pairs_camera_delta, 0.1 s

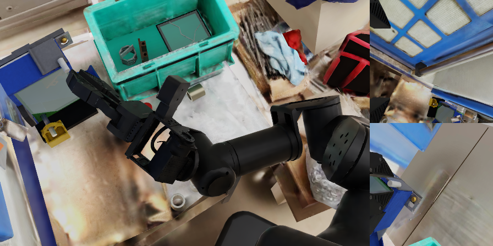R -210 -88 862, -77 -57 30, 42 -9 90, 24. L -174 307 411, -45 -5 89, 62 -74 26, 108. Camera 1032, 0 -35 -94

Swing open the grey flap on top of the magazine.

R: position x=-5 y=-4 z=+2 rotation rx=-0.1 ry=-0.1 rz=+0.0 grip=-1
